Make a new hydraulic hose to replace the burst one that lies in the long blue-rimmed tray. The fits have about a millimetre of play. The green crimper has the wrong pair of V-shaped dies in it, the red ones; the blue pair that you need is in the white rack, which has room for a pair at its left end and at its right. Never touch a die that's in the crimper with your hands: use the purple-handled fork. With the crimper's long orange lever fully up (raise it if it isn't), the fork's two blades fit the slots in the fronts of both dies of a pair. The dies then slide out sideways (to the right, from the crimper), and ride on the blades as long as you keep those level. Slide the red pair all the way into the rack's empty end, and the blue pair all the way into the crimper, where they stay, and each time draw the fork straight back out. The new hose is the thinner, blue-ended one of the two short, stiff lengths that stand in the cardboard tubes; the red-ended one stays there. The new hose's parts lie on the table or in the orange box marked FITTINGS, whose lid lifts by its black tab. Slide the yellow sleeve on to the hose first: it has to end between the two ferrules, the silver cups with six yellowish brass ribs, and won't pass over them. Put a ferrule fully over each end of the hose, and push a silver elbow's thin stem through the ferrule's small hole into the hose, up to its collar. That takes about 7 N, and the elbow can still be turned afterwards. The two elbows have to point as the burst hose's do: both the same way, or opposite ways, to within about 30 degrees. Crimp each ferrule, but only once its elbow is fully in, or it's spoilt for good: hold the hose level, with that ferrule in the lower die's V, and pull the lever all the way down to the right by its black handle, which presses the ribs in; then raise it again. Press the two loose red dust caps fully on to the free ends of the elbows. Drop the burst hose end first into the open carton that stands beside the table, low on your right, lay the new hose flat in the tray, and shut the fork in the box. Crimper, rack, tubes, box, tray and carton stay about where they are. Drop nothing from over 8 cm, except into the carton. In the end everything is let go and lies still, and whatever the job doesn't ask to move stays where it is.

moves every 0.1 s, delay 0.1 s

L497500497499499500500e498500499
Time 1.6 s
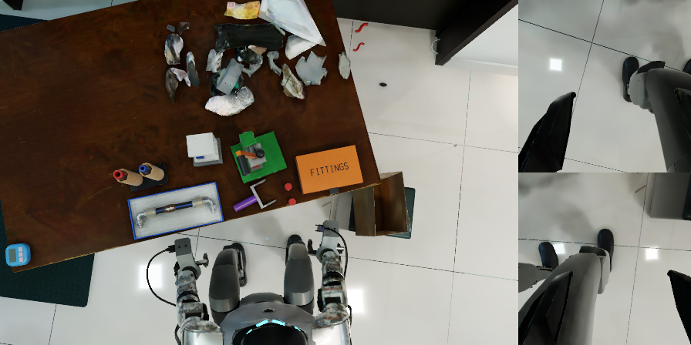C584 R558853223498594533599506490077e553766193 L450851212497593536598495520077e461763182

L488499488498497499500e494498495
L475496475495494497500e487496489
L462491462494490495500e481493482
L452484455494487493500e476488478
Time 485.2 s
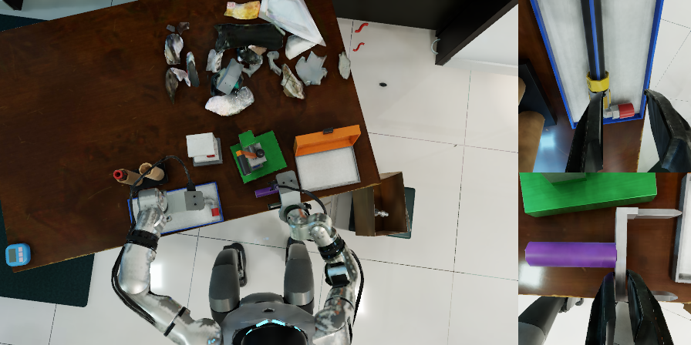C584 R523787262481585550597508524008e558756211 L443780247499599485520485403030e440715212

R512500505500502500494
R514500506
R517500507
R518500507
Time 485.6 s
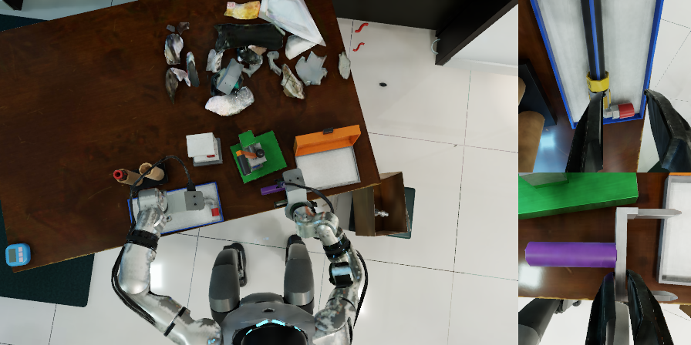C584 R527787263482585550597507523008e561755211 L443780247499599485520485403030e440715212

R518499507
R518499507500502501494
R512499506
R512498507
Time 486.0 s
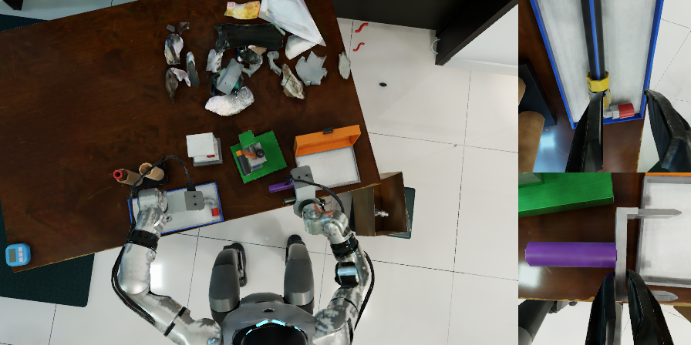C584 R532787265482585549597507523008e564753211 L443780247499599485520485403030e440715212

R515498507
R519498509
R518498509
R518498509501502500494
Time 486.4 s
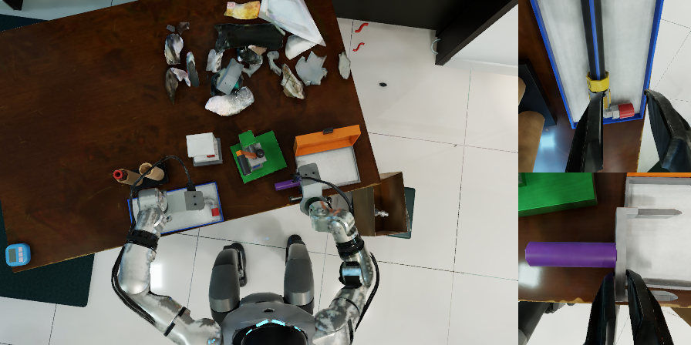C584 R536788266482585549597508522008e566751211 L443780247499599485520485403030e440715212

R518498508
R513497507
R513497507
R515497508501502501494
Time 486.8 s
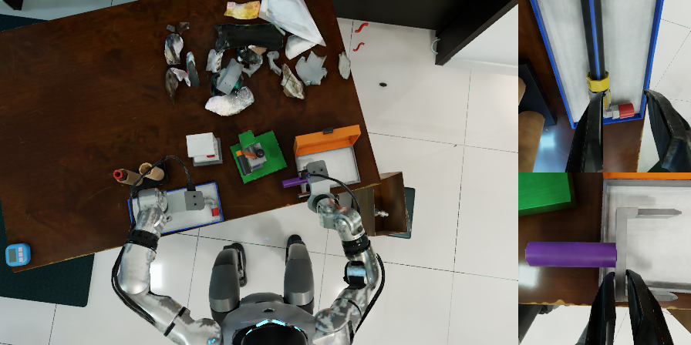C584 R541788268482585549597508522008e569749211 L443780247499599485520485403030e440715212

R519497509501503500494
R519497509502503500494
R517497509
R516497509
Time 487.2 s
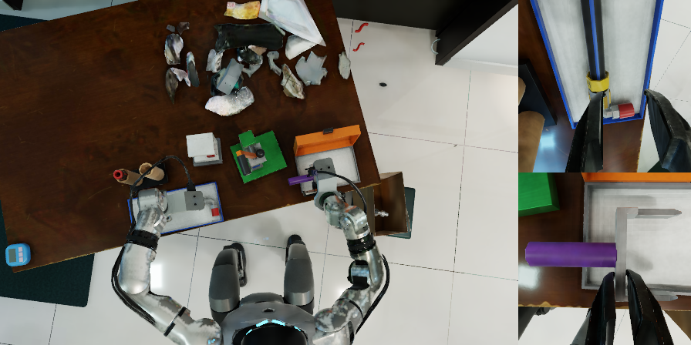C584 R546788270483585549598508521008e571747211 L443780247499599485520485403030e440715212

R515498508
R514497507
R514496507
R513496507
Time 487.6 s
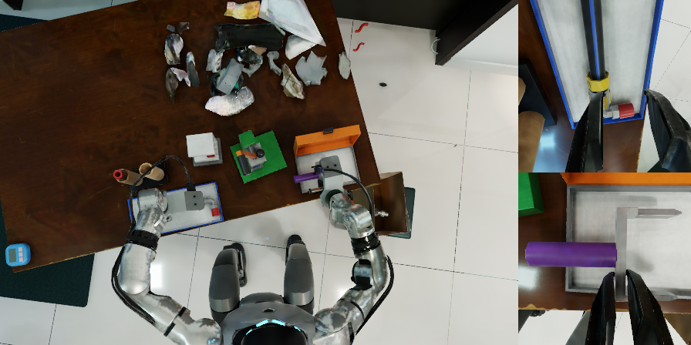C584 R550789271483585549598508520008e573745211 L443780247499599485520485403030e440715212

R512496507
R511496507
R511496507
R511496506
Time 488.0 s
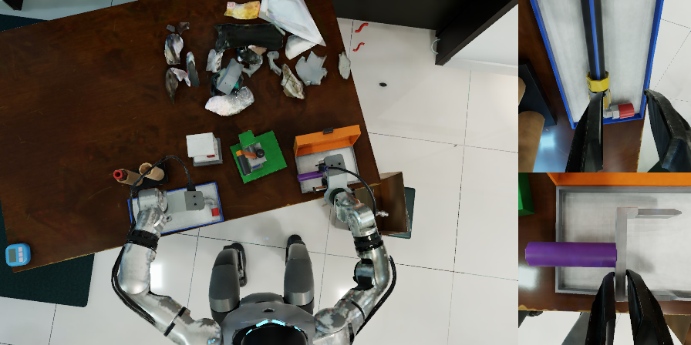C584 R552789272482585549598508520008e573744211 L443780247499599485520485403030e440715212

R511496506
R509495506501503500494
R509495506501503500494
R509495505
